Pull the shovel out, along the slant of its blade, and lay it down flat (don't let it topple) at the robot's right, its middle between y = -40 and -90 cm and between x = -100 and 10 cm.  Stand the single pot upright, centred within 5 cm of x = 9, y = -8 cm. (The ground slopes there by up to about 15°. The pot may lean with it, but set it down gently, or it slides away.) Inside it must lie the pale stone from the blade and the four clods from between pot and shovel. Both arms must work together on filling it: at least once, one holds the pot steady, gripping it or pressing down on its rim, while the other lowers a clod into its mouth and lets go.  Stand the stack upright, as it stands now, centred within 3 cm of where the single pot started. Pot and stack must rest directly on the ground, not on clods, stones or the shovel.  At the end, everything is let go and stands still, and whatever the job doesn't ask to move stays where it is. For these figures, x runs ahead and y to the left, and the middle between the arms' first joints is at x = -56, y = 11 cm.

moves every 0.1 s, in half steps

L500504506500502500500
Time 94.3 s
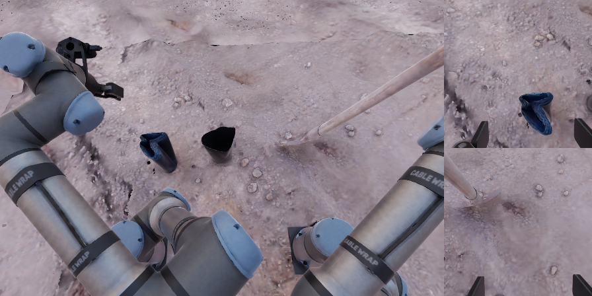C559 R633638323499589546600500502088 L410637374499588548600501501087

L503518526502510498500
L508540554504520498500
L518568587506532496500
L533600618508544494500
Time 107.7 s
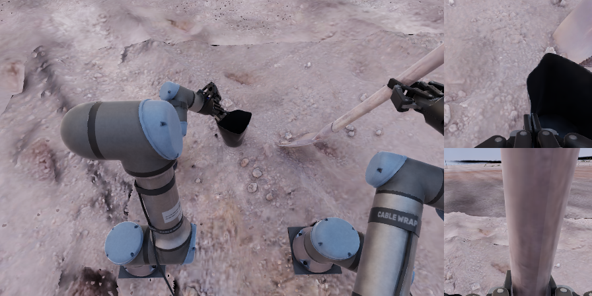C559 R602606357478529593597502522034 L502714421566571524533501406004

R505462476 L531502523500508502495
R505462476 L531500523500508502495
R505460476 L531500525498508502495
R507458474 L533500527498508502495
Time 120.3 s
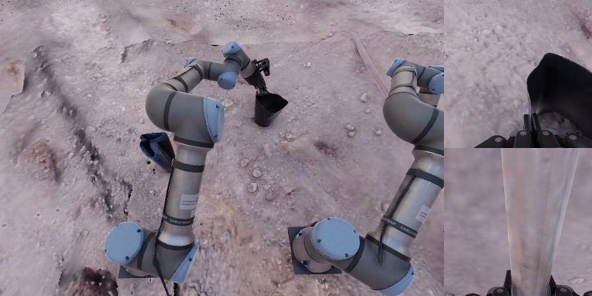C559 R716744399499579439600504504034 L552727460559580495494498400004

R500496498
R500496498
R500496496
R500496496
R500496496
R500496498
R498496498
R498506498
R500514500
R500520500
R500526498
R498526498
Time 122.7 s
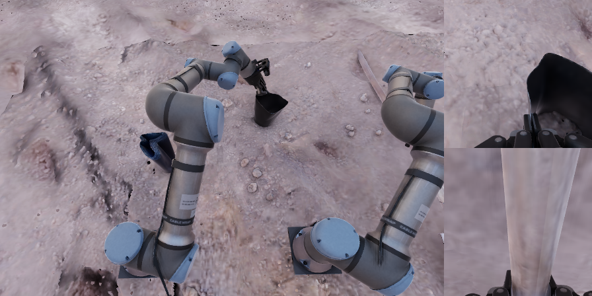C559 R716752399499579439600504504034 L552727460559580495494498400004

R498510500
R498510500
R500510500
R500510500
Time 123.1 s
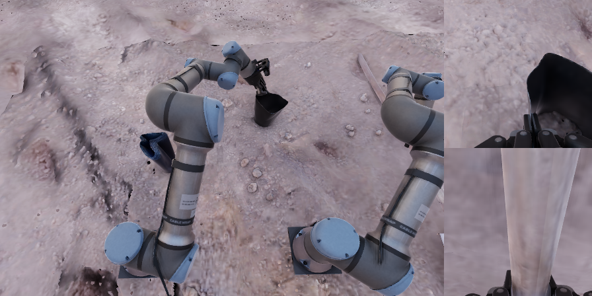C559 R716753399499579439600504504034 L552727460559580495494498400004

R500508500
R500508500
R500508500
R500508500
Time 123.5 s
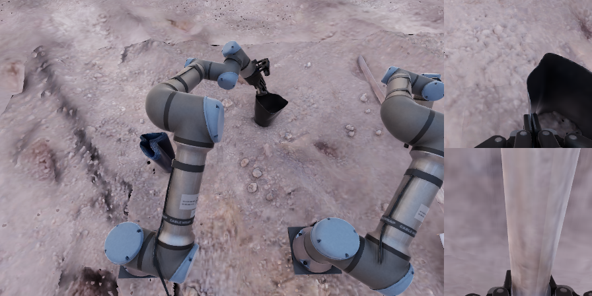C559 R716754399499579439600504504034 L552727460559580495494498400004

R500506500
R498504500
hold
hold
hold
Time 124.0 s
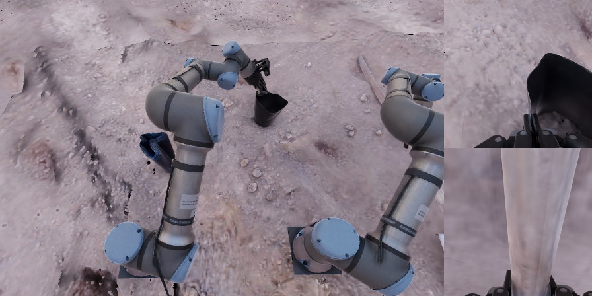C559 R716755399499579439600504504034 L552727460559580495494498400004

R498500498500500500522
R498500498500500500522
R500488500500500500522
R500474500500500500522
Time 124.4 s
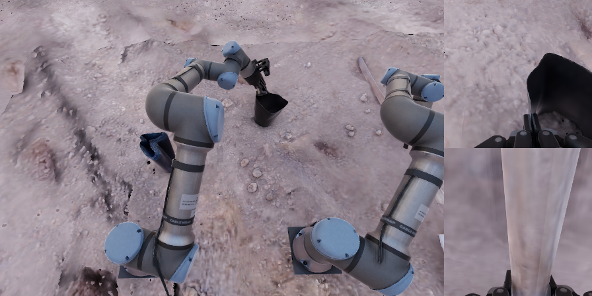C559 R716755398499579439600504504040 L552727460559580495494498400004

R500462500500500500522
R500456502502500500509
R500452502
R500450502
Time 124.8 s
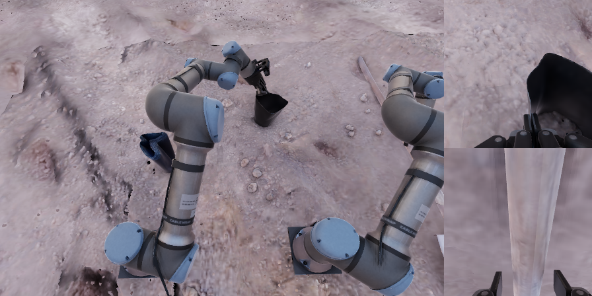C559 R716750398499579439600504504056 L552727460559580495494498400004

R500450502
R500450500
R500450500
R500450500
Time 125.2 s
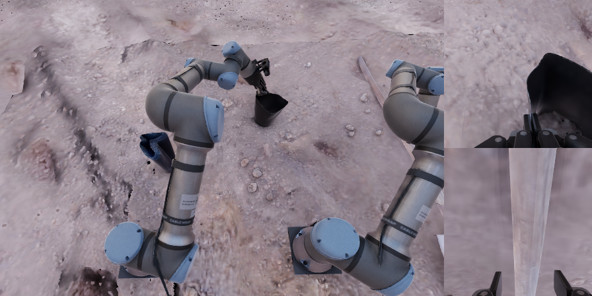C559 R716745398499579439600504504056 L552727460559580495494498400004

R500462500
R500474500
R500484500
R500490500
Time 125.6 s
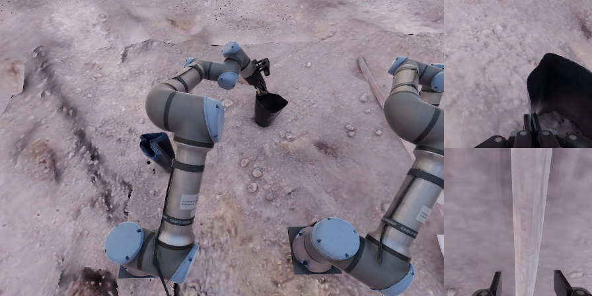C559 R716741398499579439600504504056 L552727460559580495494498400004

R500494502
hold
hold
hold
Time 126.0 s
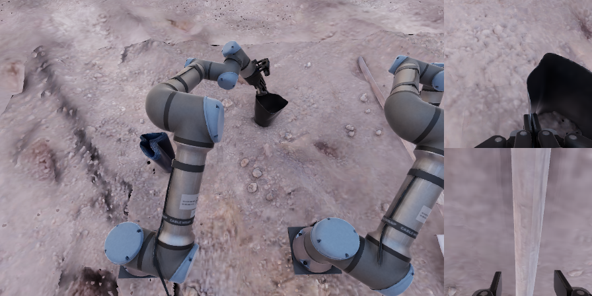C559 R716740399499580439600504504056 L552727460559580495494498400004

hold
R500504500
R500504500
R500504500
R500504500
R500504500
R498504502
R494506506500496502500
R485506515502490504500
R473508525504482508500
R458508536505474512500
R446506548509466516500
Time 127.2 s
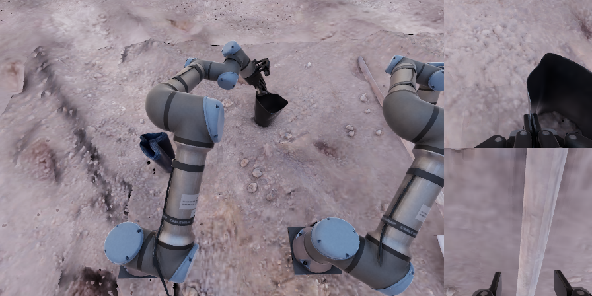C559 R713741401501580441599507510056 L552727460559580495494498400004

R433506559511458521500
R421508567513450525500
R409508574513444527500
R396508579515436529500
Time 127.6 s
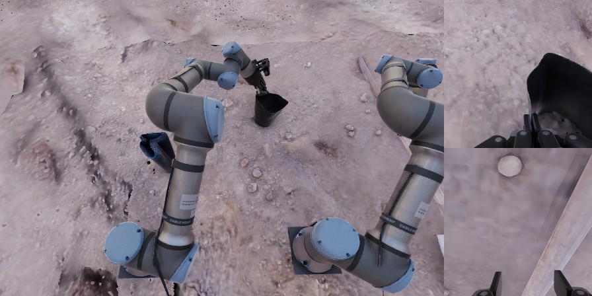C559 R705742409504584445594515530056 L552727460559580495494498400004

R384508583515430531500
R372510584517424533500
R360510584516416535500
R350510581516412535500
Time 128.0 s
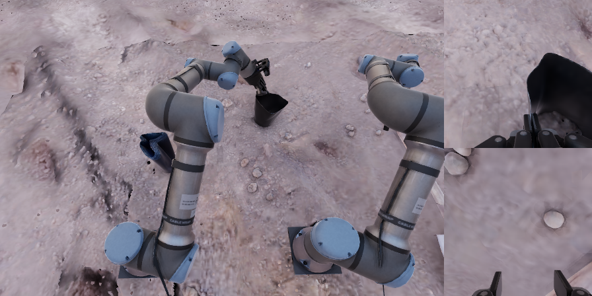C559 R690743419508588453578524558056 L552727460559580495494498400004

R340508577516406535500
R333508573516402535500
R325506566516396535500
R319506558516394535500
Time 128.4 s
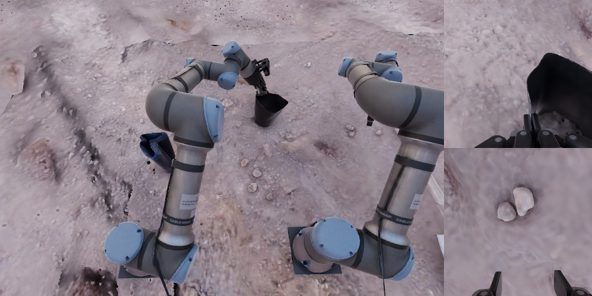C559 R670744429512592464544528585056 L552727460559580495494498400004

R316504550517390533500
R312504540515388531500
R310502530515386529500
R309502519515384527500
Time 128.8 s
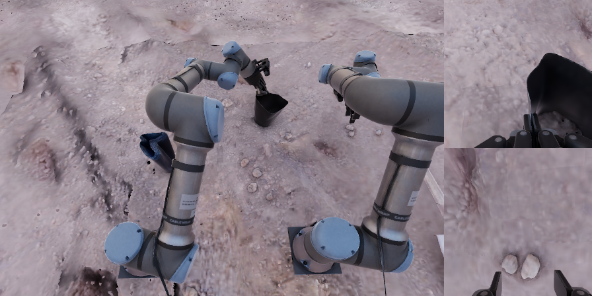C559 R648745434513596476497525597056 L552727460559580495494498400004

R311500512515384527500
R314500502515384525500
R318498492515384521500
R323496482515386519500
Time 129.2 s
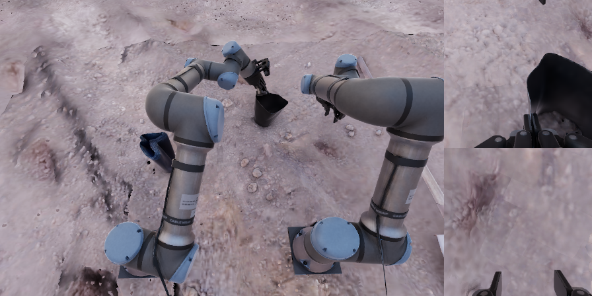C559 R626745435512599488450516585056 L552727460559580495494498400004

R329496474515390517500
R337494467513392515500
R348494461513396513500
R358494458514400511500
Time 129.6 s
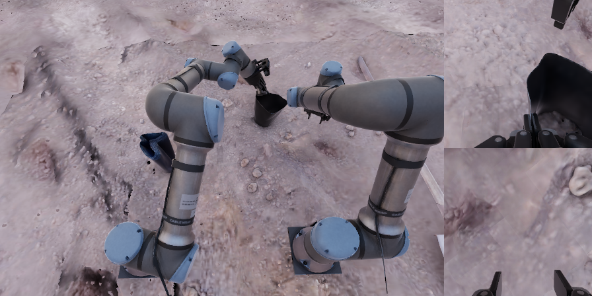C559 R606744432508600499417507555056 L552727460559580495494498400004

R368492454514406509500
R380492453514412507500
R390492451514420507500
R402494454514426505500
